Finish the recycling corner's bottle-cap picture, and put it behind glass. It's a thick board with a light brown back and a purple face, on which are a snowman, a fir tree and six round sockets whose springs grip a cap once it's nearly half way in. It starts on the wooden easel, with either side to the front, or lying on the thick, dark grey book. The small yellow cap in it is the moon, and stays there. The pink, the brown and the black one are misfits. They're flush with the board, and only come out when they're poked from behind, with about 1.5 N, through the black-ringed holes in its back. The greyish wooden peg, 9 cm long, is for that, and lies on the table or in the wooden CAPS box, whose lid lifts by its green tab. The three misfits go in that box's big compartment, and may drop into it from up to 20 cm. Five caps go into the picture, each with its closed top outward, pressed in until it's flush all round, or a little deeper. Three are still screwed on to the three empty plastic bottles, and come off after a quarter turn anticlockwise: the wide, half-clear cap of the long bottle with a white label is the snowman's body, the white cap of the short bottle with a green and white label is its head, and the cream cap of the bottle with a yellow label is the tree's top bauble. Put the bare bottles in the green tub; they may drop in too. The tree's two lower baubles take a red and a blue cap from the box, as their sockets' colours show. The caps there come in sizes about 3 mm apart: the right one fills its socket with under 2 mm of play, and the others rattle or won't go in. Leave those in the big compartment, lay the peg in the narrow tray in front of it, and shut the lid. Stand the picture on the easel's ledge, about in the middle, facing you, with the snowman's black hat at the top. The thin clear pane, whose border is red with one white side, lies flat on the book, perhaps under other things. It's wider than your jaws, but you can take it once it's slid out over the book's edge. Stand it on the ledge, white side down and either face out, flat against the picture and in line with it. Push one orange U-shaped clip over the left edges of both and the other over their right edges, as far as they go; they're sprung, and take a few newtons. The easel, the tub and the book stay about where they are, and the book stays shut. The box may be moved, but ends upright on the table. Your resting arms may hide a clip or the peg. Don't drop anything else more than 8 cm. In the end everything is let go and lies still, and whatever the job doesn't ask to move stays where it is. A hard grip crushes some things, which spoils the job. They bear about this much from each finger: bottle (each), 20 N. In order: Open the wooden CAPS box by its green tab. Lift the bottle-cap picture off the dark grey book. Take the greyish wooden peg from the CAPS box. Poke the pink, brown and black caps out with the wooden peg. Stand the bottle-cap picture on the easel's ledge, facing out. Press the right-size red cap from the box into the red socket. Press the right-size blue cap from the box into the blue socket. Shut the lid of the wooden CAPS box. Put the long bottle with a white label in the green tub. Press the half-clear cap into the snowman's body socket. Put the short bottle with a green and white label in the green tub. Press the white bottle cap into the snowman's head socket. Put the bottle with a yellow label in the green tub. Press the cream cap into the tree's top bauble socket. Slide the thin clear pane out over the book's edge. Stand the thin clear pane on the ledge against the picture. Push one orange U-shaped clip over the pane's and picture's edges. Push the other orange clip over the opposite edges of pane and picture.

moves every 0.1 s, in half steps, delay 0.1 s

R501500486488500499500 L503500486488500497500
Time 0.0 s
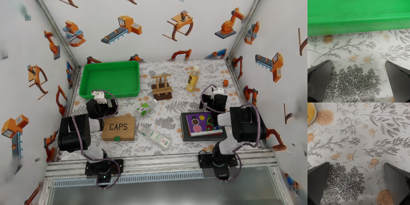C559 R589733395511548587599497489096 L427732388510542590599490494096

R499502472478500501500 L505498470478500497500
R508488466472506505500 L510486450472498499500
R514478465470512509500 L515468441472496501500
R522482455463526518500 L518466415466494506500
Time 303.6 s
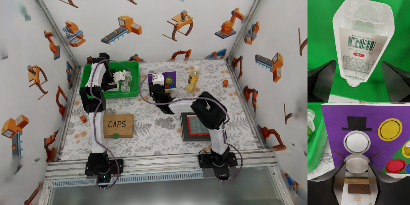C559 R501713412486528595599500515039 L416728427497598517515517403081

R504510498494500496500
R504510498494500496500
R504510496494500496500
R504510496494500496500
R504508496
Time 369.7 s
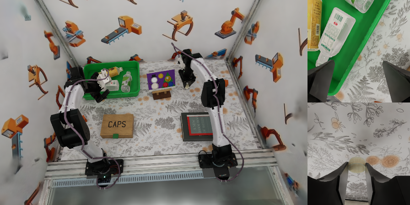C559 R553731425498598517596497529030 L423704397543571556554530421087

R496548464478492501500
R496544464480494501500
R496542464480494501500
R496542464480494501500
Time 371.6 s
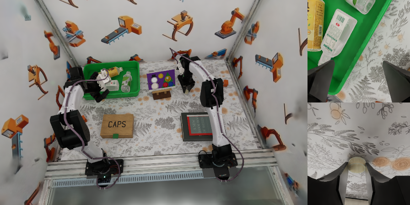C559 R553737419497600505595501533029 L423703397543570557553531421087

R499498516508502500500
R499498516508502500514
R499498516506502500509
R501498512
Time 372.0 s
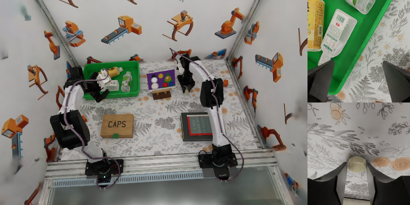C559 R552737419497600506595501533037 L423703397543570557553531421087

R502498510
R502498510
R502498508
R502498506
R502498506
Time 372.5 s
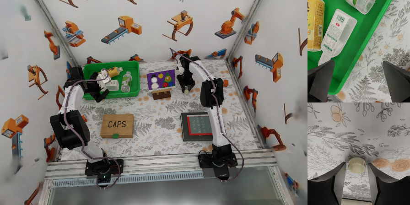C559 R552737420497600507595501533039 L423703397543570557553531421087

R502500504
hold
R502504498
R502504498
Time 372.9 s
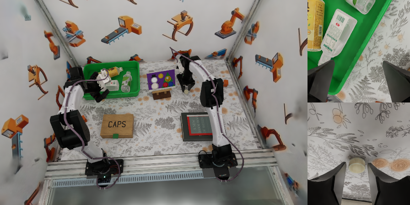C559 R552736421496600508595501533039 L423703397543570557553531421087

R500504498
hold
hold
hold
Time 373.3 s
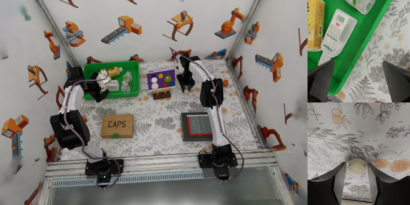C559 R552737421496600508595501532039 L423703397543570557553531421087

hold
R500498508508500500500
R499494514514500501500
R502492506512500501500
R500500500500500500500
R500500500500500500500
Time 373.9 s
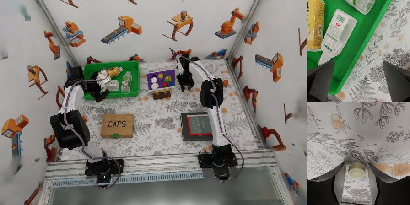C559 R552738422496599510595501532039 L423703397543570557553531421087

hold
hold
R500500496
R500500496
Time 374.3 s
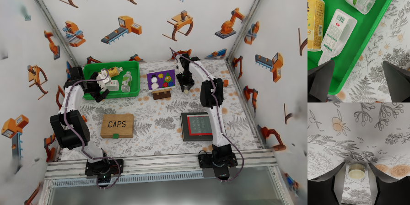C559 R552738423496599511595501532039 L423703397543570557553531421087

R502500496
R502500494
R502500494
R502478494
R506458494
R512442491500502500510
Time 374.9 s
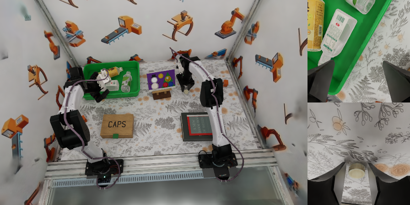C559 R552737423496599511595501532039 L423703397543570557553531421087

R517438485502502500510
R513432475502500500505
R511408474506500500500
R503412482510498502500
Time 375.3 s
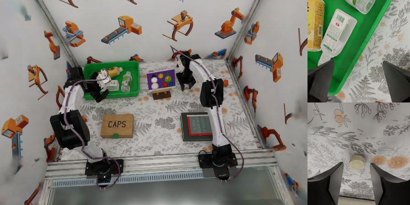C559 R552733421496600509595501532048 L423703397543570557553531421087

R497428488514498503500
R496454492512498503500
R500474494508498502500
R498480502510498502500
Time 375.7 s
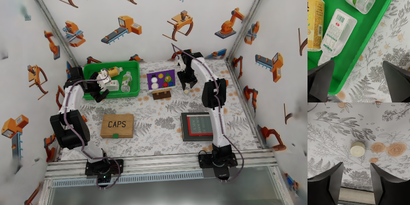C559 R553728418496600509595501532048 L423703397543570557553531421087

R498478506512498503500
R498474508512498503500
R498466510514498503500
R495460512514498505500
